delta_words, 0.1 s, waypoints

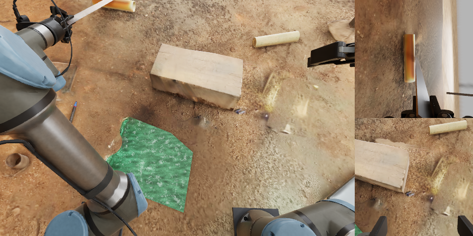R 331 334 285, 0 88 48, 100 0 0, 88. L -441 523 684, 11 37 92, 11 -93 36, 16. Camera 834, -2 91 42, 100 2 0

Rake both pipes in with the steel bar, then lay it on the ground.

L left 5 up 8 near 26 tipaway 0 close 15
